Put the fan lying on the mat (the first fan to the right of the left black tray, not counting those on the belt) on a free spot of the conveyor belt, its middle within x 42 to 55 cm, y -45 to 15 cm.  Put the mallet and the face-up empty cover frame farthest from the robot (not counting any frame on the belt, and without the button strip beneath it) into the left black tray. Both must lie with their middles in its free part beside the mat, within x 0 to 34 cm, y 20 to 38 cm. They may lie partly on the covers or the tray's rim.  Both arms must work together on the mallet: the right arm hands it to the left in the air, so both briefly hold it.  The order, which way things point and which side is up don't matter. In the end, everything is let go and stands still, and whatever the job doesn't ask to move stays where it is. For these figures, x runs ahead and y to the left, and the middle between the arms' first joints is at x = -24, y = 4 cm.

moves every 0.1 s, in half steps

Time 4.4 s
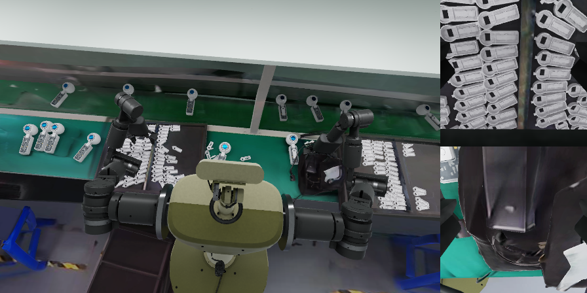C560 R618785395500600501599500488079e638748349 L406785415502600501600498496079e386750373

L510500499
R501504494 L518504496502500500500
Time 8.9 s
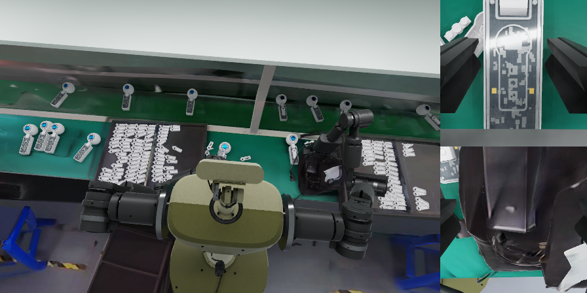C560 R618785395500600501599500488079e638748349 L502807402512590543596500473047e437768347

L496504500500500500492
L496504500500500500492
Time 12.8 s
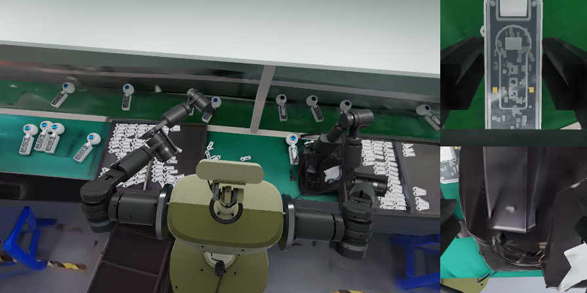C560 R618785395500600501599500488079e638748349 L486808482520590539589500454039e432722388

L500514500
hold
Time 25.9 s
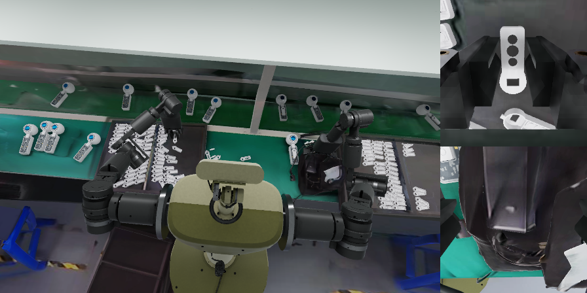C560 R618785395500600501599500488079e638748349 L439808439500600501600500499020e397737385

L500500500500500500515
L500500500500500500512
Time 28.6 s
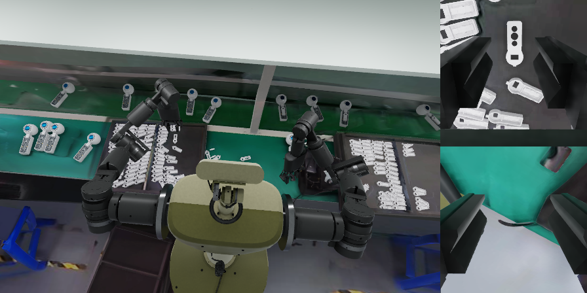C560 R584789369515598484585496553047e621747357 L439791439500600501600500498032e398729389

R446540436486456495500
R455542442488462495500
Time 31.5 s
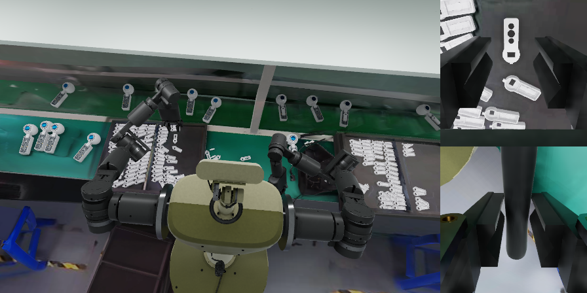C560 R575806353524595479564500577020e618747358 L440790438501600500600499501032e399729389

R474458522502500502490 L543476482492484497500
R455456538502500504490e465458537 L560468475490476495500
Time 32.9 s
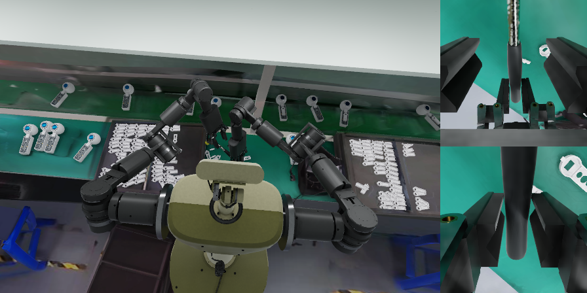C560 R524792393512599489563501578020e575718369 L502778411529593477564499576047e433725386

R485498511 L515504493498494498500
R496498502
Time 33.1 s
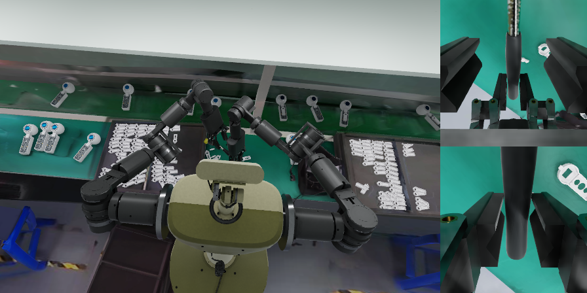C560 R523792394511599490563501577020e573717369 L503778410530593477563499578047e433725386

hold
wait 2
L508510495
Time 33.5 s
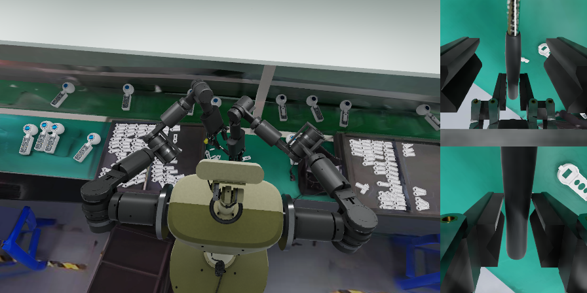C560 R523792394511599490563501577020e573717369 L503779410530593477563499578047e433726386

L515522489
L521534484
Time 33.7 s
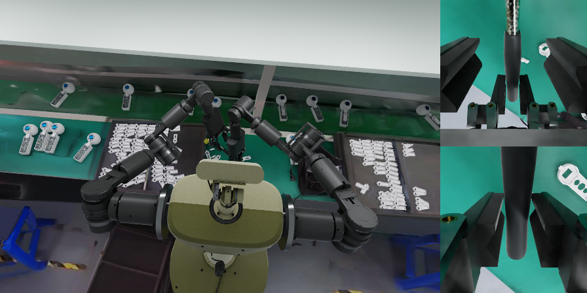C560 R523792394511599490563501577020e573717369 L505782409530593477563499578047e433727385

L524540480e488508503
L519536484e481500508
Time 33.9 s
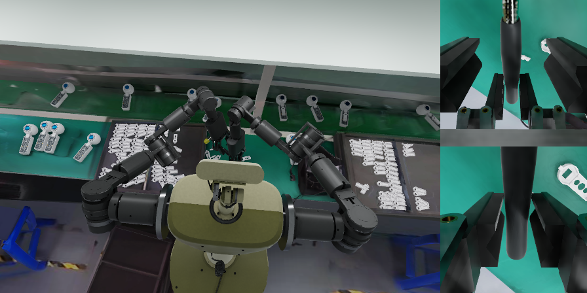C560 R523792394511599490563501577020e573717369 L509785406530592477564499577047e433728385

L511530489
L507526491
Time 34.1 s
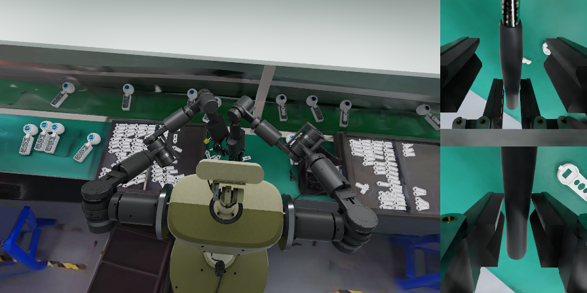C560 R523792394511599490563501578020e573717369 L509789405530592476564499577047e432729385

L507524491
L504514498500500500460e491492507
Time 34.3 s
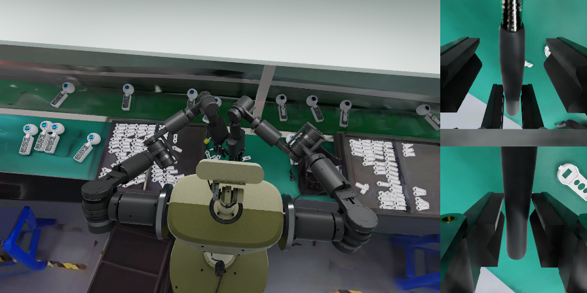C560 R523792394511599490563501578020e573717369 L510791404530592476564499577042e432730385

L502504500500500500460e489488509
L500500500500500500464
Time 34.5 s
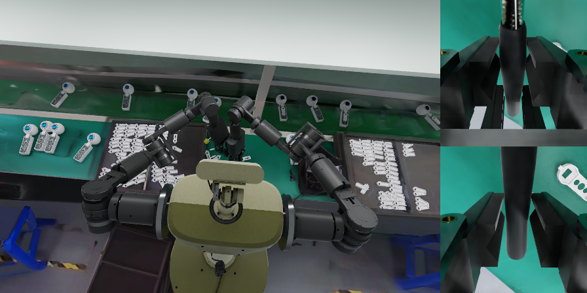C560 R523792394512599490563501577020e573717369 L510791404530592476564499577019e431729386

L500500500500500500483
L500500500500500500483
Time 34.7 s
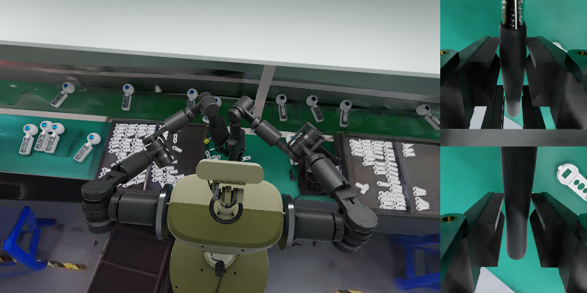C560 R523792394512599490563501577020e573717369 L510791404530592476564499577019e431729386

L500500500500500500483
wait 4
R500500500502500500526
R500500500500500500526
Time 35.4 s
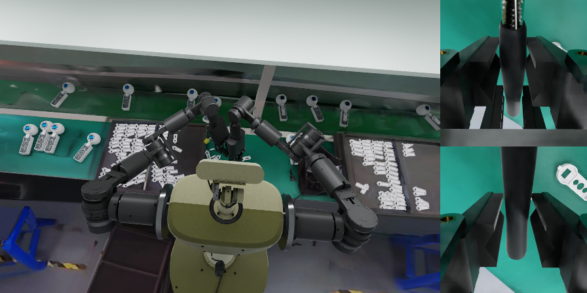C560 R523792394512599490563500577029e573717369 L510791404530592476564499577019e431729386

R500500500500500500524
R500500500500500500507
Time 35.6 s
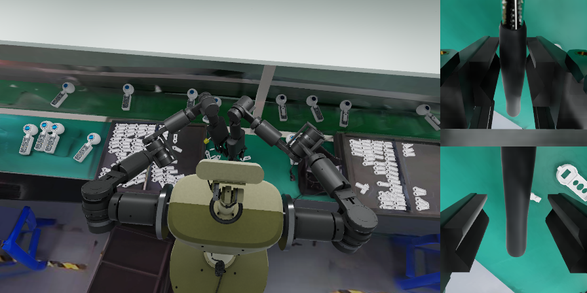C560 R523791394511599490563500578044e573717369 L510792404530593476564499577019e431729386

hold
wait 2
R506488496
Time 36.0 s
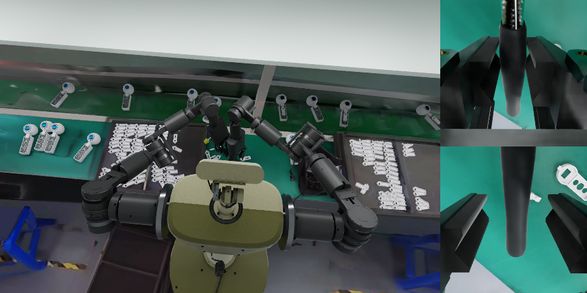C560 R523791394511599490563500578044e574717369 L510792404530593476564499577019e431729386

R509474491
R517456487
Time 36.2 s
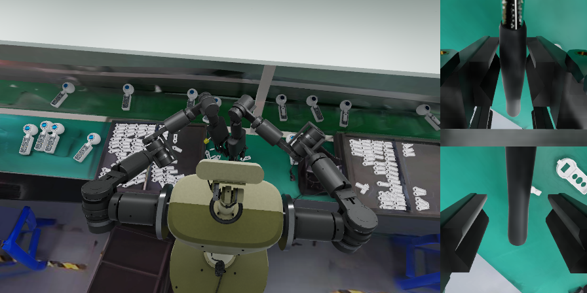C560 R524787393511599490563500578044e575716370 L510792404530593476564499577019e431729386

R523442482
R519452486
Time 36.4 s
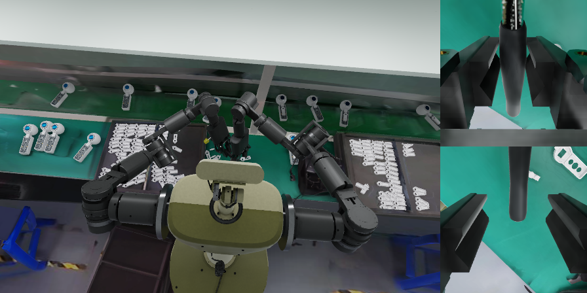C560 R527781391511599490563500578044e577715371 L510792404530593476564499577019e431729386

R513466491
R508482497
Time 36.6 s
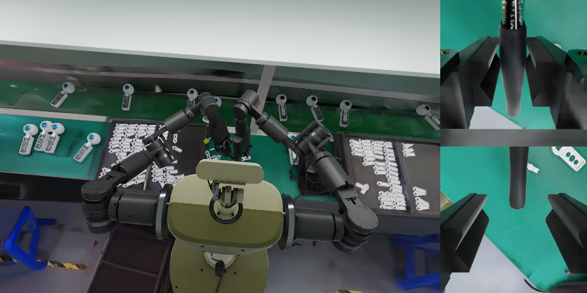C560 R528778390511599490563500578044e578714371 L510792404530593476564499577019e431729386

R502496500
hold
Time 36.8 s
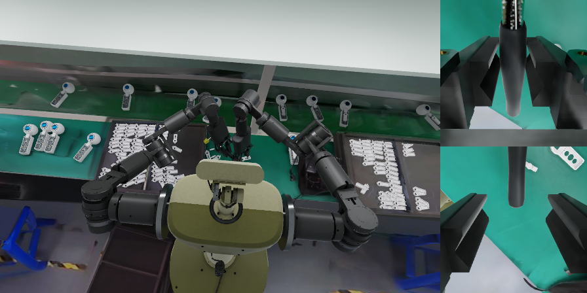C560 R528778390511599490563500578044e579714372 L510792404530593476564499577019e431729386

hold
L486500501498504500490
L474502500498510498490
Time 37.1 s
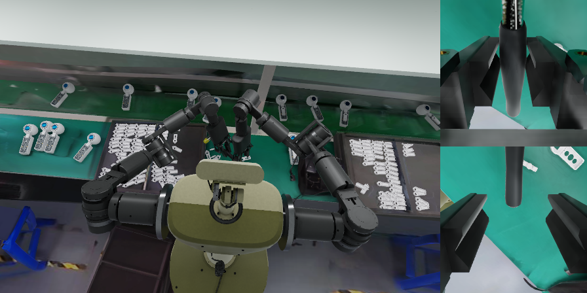C560 R528778390511599490563500578044e579714372 L509791404530592475565499576019e430729386

L446504501496522498490
L422504501494532499490e458480520
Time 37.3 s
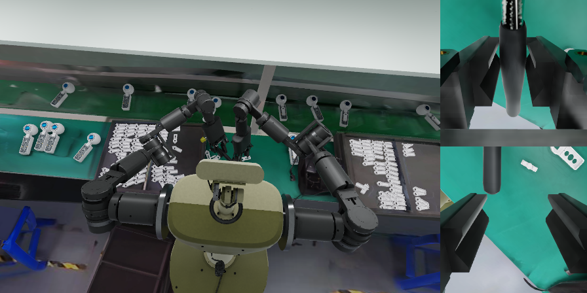C560 R528778390511599490563500578044e579714372 L502792404528591470573500568019e426728387

L404504502492538497490e454476520
L392506503490544495490
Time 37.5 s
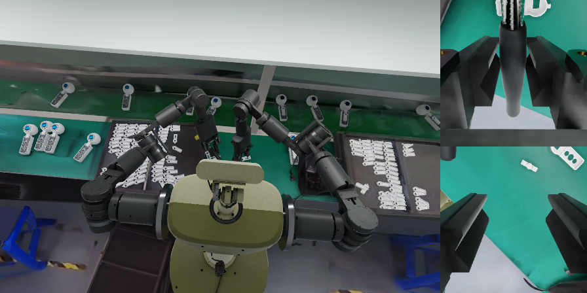C560 R528778390511599490563500578044e579714372 L491793404524590463584500554019e422726389

L388506503490542497490
L388504503492542497490
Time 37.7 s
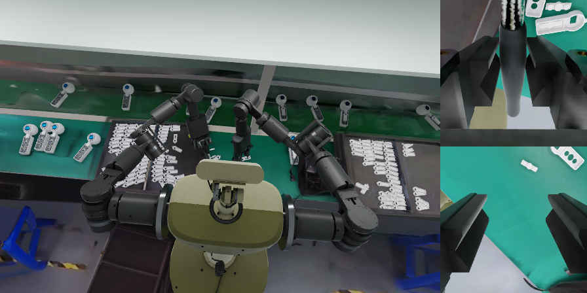C560 R528778390511599490563500578044e579714372 L478794405518588456592500539019e419723391

L396506503492542497490
L404510502492540497490
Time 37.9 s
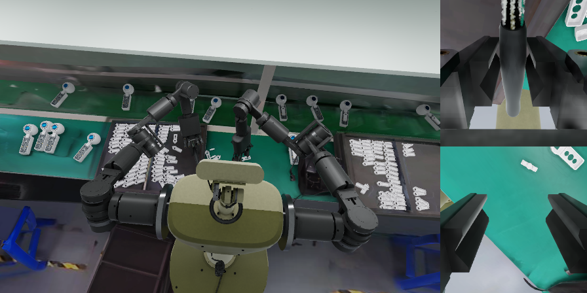C560 R528778390511599490563500578044e579714372 L466795405512587451597500524019e417721392

L438530501494524499490
L470548501494508501490
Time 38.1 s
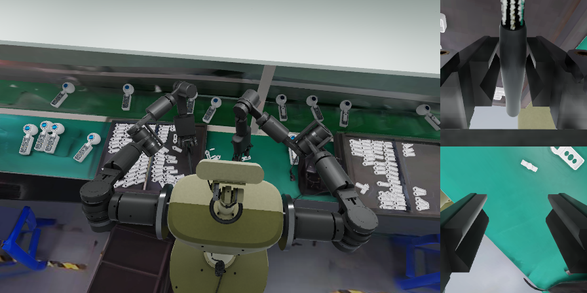C560 R528778390511599490563500578044e579714372 L461799406509585448599500517019e418720392

L490548499
L498540498496498500490
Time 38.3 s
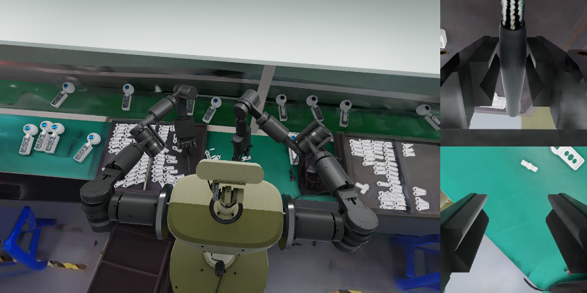C560 R528778390511599490563500578044e579714372 L460804405508584447599500516019e421719391

L500530500
L500520500
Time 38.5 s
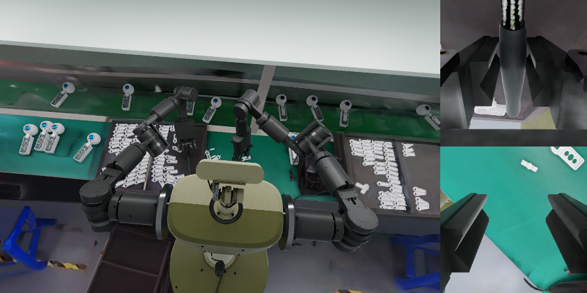C560 R528778390511599490563500578044e579714372 L459807406509584447599500517019e424718391

L502510500
hold
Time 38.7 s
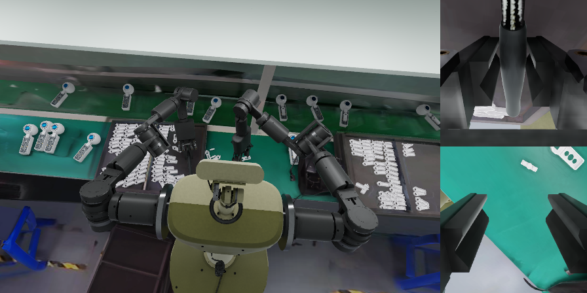C560 R528778390511599490563500578044e579714372 L460808406509584447599500517019e424718391

Le494506501
Le494508501
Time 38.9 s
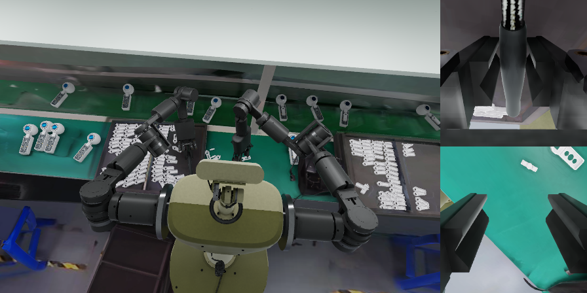C560 R528778390511599490563500578044e579714372 L460807406509584447599500517019e425718391

hold
hold
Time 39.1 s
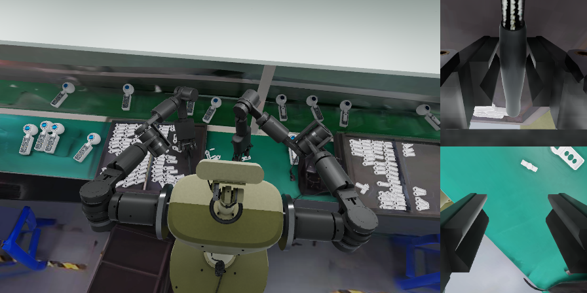C560 R528778390511599490563500578044e579714372 L460807406509584447599500517019e425718391

hold
L498500500500500500525
L498500500500502500525
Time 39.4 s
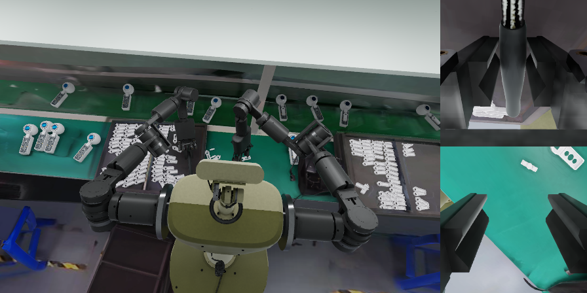C560 R528778390511599490563500578044e579714372 L460807406509584447599500516028e425718391

L500500498500500500522
L500500500500500500506e492508501
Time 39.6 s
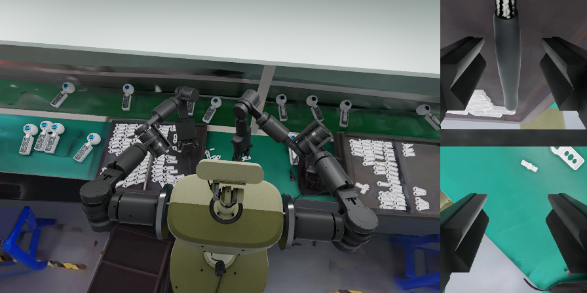C560 R528778390511599490563500578044e579714372 L461807406509584447599500516041e425718391

hold
Le494504501
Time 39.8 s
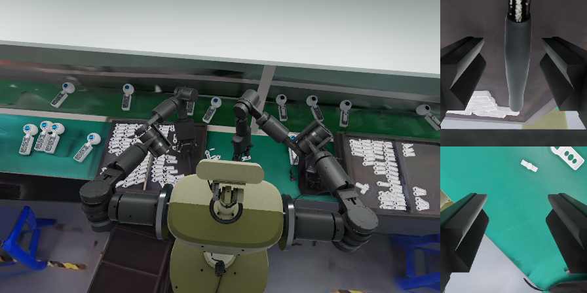C560 R528778390511599490563500578044e579714372 L459807405508584446599500516041e425718391

Le492504501
L500482500506500501500e450536500
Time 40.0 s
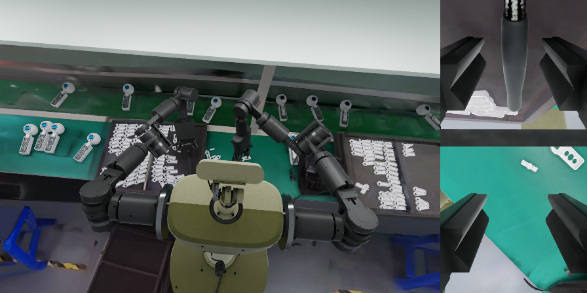C560 R528778390511599490563500578044e579714372 L461806406509585448599500516041e423720391

L500466500512500501500e426552498
L496446498518504500500
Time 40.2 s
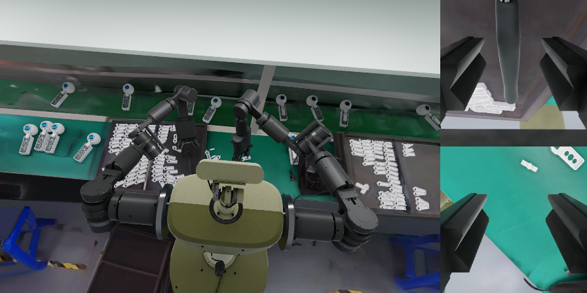C560 R528778390511599490563500578044e579714372 L461801406508588453599500516041e416725390

L494430501522502504500
L496442500518502502500
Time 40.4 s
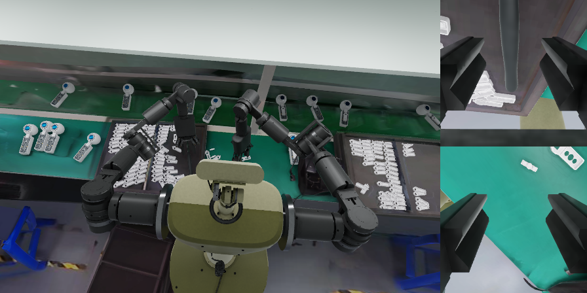C560 R528778390511599490563500578044e579714372 L461794406507591460599499515041e411726390

L498458500514502501500
L498478500508500501500
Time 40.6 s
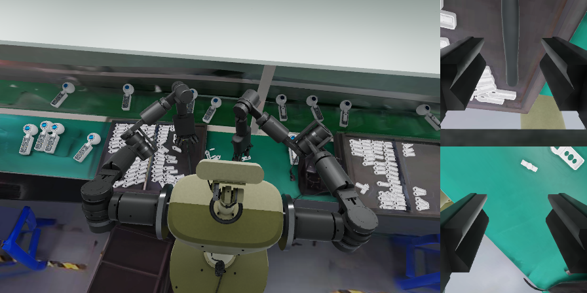C560 R528778390511599490563500578044e579714372 L461790406506593464599499515041e409726390

L500496500
hold
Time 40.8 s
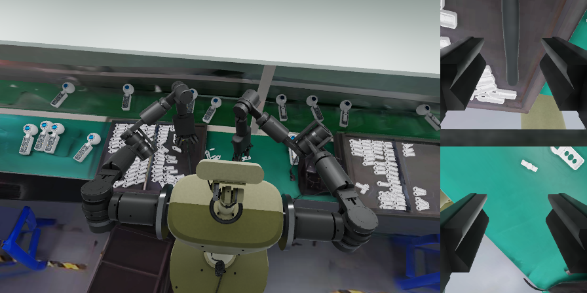C560 R528778390511599490563500578044e579714372 L461789406506593464599499515041e409726390

hold
hold
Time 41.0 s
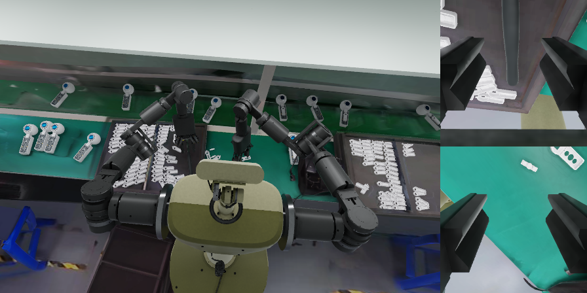C560 R528778390511599490563500578044e579714372 L461790406506593464599499515041e409726390

hold
hold
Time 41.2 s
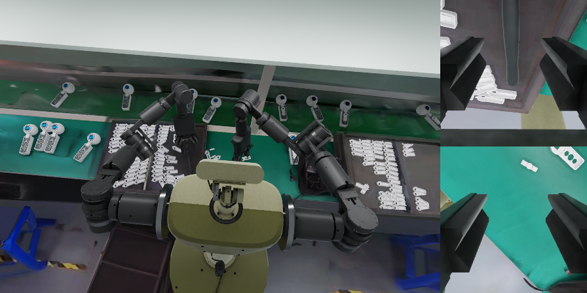C560 R528778390511599490563500578044e579714372 L461790406506593464599499515041e409726390

hold
hold
